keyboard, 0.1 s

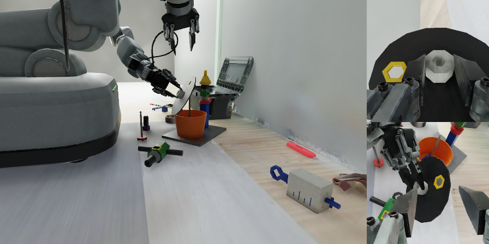R -2 -24 678, 6 72 69, 96 -24 16, 47. L -18 109 732, 58 27 -77, -50 86 -7, 28. Camera 331, 0 27 96, 100 0 0

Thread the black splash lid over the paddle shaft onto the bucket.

R> a2 r1 w14 i3 q2 l4 z18 L> d4 r2 w15 k2 q3 j4 x28
